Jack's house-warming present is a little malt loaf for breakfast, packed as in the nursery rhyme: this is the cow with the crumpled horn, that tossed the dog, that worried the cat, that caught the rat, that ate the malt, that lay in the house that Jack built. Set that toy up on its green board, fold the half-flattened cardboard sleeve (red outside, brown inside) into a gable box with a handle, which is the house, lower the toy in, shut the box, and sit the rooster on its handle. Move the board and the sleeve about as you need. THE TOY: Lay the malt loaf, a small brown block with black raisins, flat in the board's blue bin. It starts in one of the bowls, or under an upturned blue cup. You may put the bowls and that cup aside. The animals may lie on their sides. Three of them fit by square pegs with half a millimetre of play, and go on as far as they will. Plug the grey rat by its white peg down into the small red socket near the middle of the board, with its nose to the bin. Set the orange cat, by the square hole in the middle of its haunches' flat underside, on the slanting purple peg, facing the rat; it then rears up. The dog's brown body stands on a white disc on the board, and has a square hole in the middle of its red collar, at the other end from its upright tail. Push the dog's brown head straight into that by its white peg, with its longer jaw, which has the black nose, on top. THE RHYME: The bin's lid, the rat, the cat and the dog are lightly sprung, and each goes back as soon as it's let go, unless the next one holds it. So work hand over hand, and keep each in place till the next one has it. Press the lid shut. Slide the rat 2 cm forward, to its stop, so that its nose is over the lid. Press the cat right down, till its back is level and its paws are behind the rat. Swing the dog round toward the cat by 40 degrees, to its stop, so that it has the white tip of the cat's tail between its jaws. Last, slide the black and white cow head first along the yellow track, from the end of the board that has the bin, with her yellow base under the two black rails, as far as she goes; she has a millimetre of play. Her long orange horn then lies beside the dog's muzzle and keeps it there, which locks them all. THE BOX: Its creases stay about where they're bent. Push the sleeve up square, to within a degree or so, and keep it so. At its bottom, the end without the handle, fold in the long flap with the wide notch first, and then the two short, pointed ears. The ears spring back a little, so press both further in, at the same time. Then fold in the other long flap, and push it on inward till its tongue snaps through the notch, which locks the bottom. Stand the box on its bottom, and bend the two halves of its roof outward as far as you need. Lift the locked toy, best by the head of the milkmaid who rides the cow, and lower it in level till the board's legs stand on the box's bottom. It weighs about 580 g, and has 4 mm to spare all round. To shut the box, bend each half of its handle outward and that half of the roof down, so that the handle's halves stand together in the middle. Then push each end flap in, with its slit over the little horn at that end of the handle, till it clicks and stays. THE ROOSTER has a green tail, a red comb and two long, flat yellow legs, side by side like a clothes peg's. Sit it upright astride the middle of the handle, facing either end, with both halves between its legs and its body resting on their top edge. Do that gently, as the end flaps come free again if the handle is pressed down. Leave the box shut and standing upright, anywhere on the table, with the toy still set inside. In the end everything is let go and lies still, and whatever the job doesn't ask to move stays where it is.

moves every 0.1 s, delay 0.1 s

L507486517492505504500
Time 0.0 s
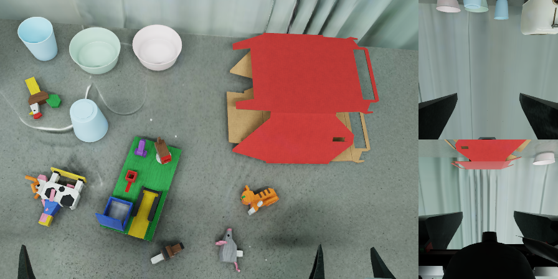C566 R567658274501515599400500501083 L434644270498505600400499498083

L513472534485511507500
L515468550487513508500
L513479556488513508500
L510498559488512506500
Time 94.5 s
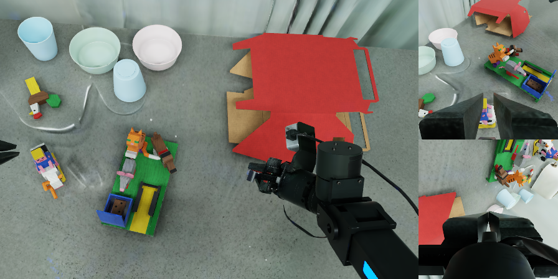C566 R528670311442563552424436492000 L428670313574552542548502412008

R440519510483492522500 L536499480496511510500
R440521505482492521500 L549503471495515514500
R440525500481491519500 L550511463494518516500
R441526497480491519500 L547517461495519517500
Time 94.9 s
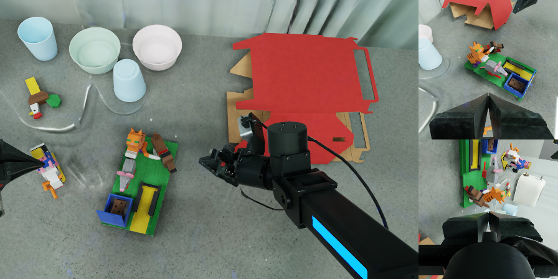C566 R503679314420552530446416504000 L446670303572565525531503405000

R464516496487494512500 L538527458496518517500
R487504498495498506500 L533532458498517517500
R498497502 L523533468500514514500
R500498503 L517530479502510511500
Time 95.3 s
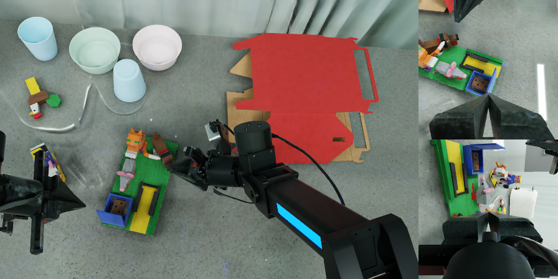C566 R493683313414547520455412512000 L459679289564577507511500401000

L515530492502505507500
L517529499502502504500
L510519503
L502508503
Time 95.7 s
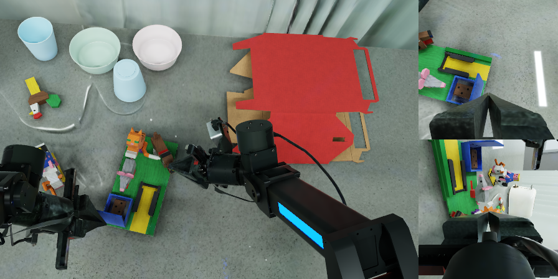C566 R494683313414546521456411511000 L466691285559580504503502400000

L497501502
L497501501
L498501500
L497501500
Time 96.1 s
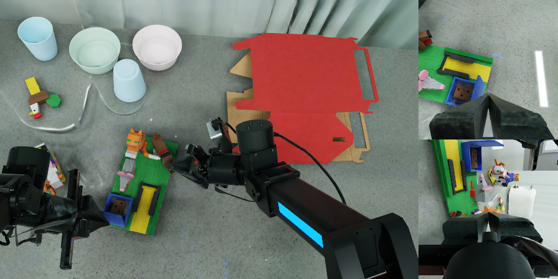C566 R494683313413546521456411511000 L466691285559581504504502400000

hold
hold
hold
hold
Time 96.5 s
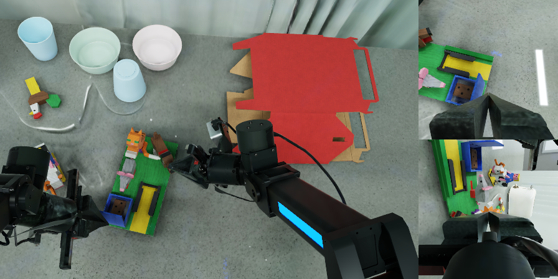C566 R494683313413546521456411511000 L466691285558581504504502400000

hold
L502500506
L503500512
L504502515
L504505514
L504508512
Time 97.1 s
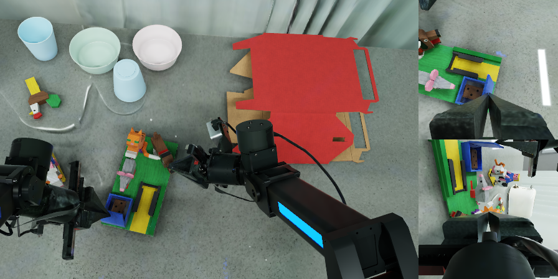C566 R494683313413546521456411511000 L466691291558581505504503400000

L504510511
L503512509
L503514508
L502510505
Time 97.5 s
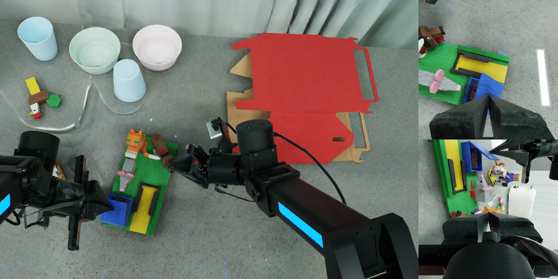C566 R494683313413546521456411511000 L467695294558581504504502400000

L502509503
L501509502
L501510501
L501508500
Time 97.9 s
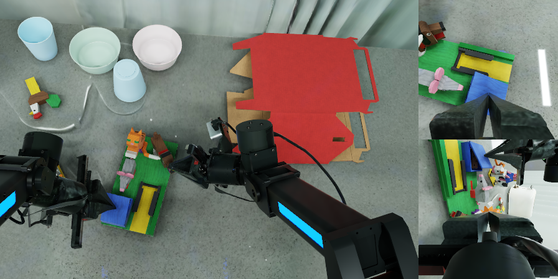C566 R494683313413546521456411511000 L467698295558581505504503400000

L501508499
L501509498
L501510497
L501508497
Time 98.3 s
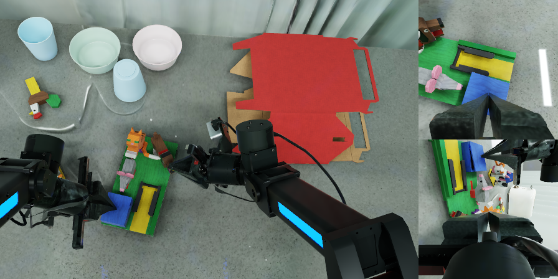C566 R494683313413546521456411511000 L467701295558581505504503400000

L501505498
L501504499
L501503498
L501503498
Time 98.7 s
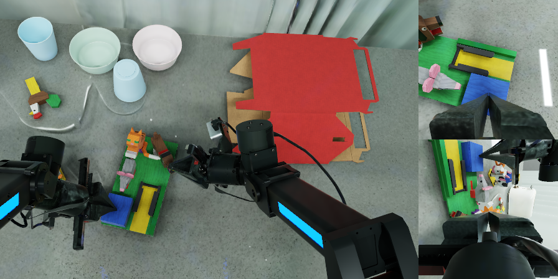C566 R494683313413546521456411511000 L467701295558581505505503400000

L501503498
L500503498
L500503498
L500503499
L499503499
L499503499
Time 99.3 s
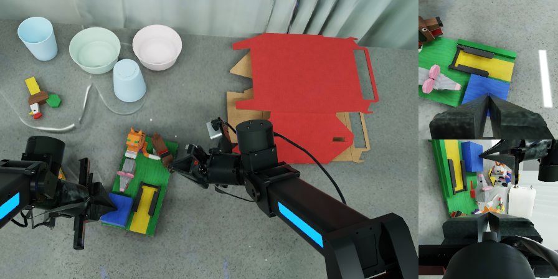C566 R494683313413546521456411511000 L468701295559581505505503400000

L499503498
L499502498
R487507502 L498503499
R474514505 L498503499
R469516505 L498503498
R472514506 L499503498
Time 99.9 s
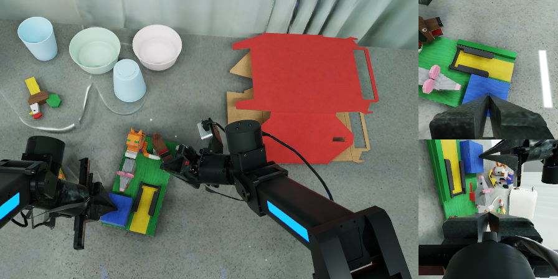C566 R486687314413546519456411511000 L468701295559581505505503400000

R478511508 L499503498
R481510508 L498503499
R489506505 L498503499
R491505504 L499503498
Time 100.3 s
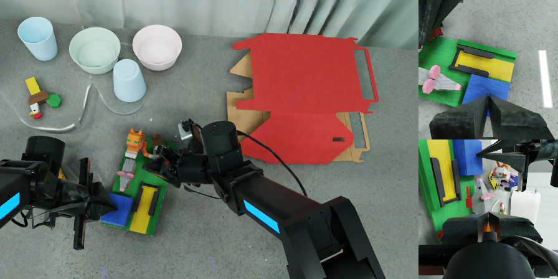C566 R479691315413546519456411511000 L468701295559581505505503400000

R491504505 L499503498
R489505504 L498503499
R491505503 L498503499
R493504503 L498503498
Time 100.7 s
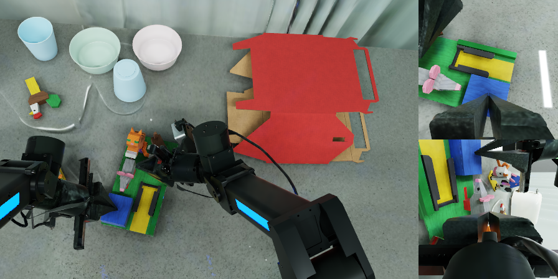C566 R476692316413546519456411511000 L468701295559581505505503400000

R493504504 L499503498
R492504504 L499503498
R493504503 L498503499
R496503502 L498503499
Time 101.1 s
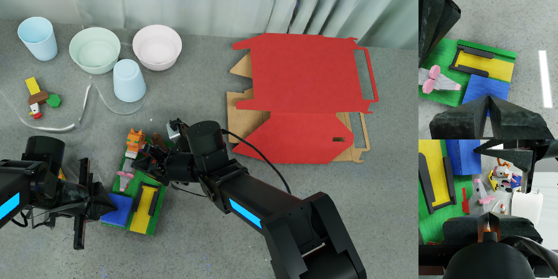C566 R474694317413546519456411511000 L468701295559581505505503400000

R499501502 L498503498
L498503498
L499503498
L499503498
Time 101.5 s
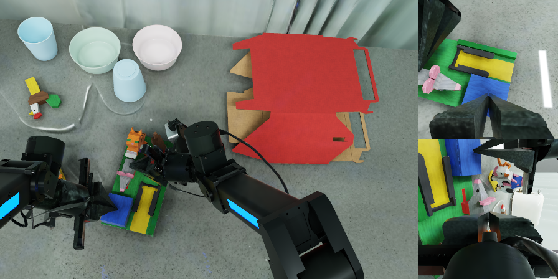C566 R473694317413546520456411511000 L468701295559581505505503400000

L498503498
L498503499
L498503499
L498503498
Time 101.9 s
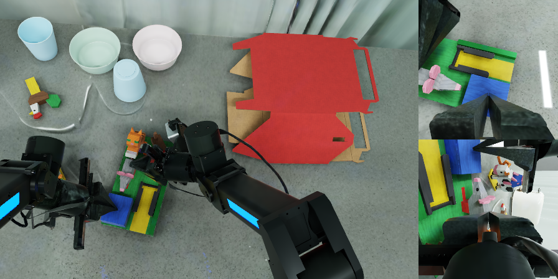C566 R473694318414546521455411511000 L468701295559581505505503400000

R497501493 L499503498
R495501487 L499503498
R496500488 L498503499
R497499490 L498503499
R499500490 L498503498
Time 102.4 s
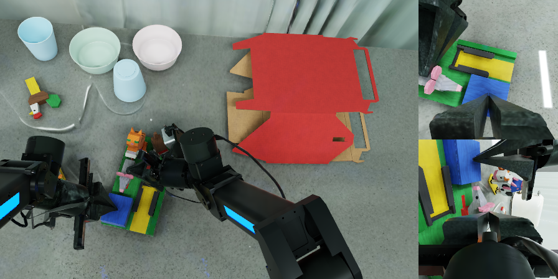C566 R472694315414546521455411511000 L468701295559580505505503400000

R498500488 L498503498
R498500490 L498503498
R498500491 L498503498
R498500490 L499503498
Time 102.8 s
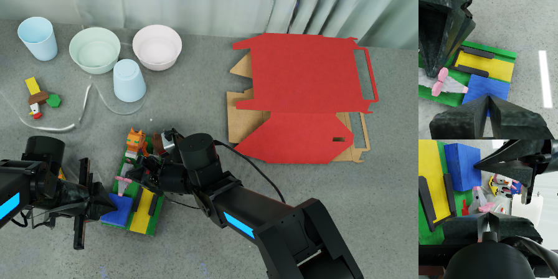C566 R471694312414546522455411511000 L468701295559580505505503400000

R497500489 L499503498
R497500489 L498503499
R498500492 L498503499
R499500494 L498503498
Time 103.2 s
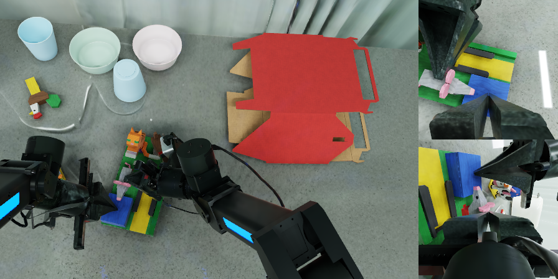C566 R471694310414546522455411511000 L468701295559580505505503400000

R499500495 L498503498
R499500495 L498503499
R499500496 L498503498
R499500496 L498503498
R499500496 L499503498
R500500497 L499503498
R499500497 L498503499
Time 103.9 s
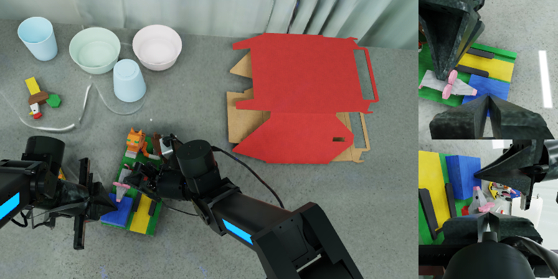C566 R471694309414546522455411511000 L468701295559580505505503400000

R499500498 L498503499
R499500498 L498503498
R499500498 L498503498
R499500498 L498503499
R499500498 L498503498
R499500498 L498503498
R499500498 L498503498
R500500498 L499503498
L499503498
L498503499
L498503499
L498503498
L498503498
L498503499
L489486499500500501500
L480469500500500500500
L484453515510509502500
R502501505 L494445529519518503500
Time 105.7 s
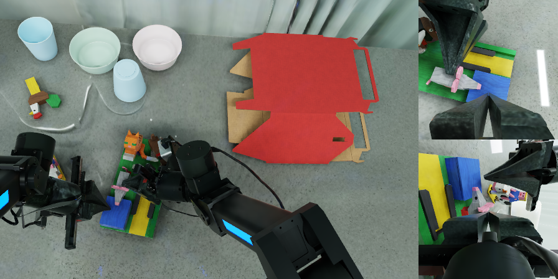C566 R470694307413545518456411511000 L462693296557582506503505400000

R502501505 L505452537526525505500
R502501505 L509460538527527507500
R502501505 L510471540528528508500
R502501505 L511478540528528509500
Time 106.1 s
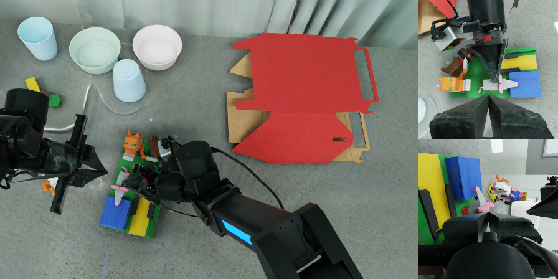C566 R470694307413546519456411511000 L465678313554583515471536411000

R501500504 L512486540529528509500
R501500503 L513489541530528510500
R501500502 L514501540528526510500
L515511537526523509500
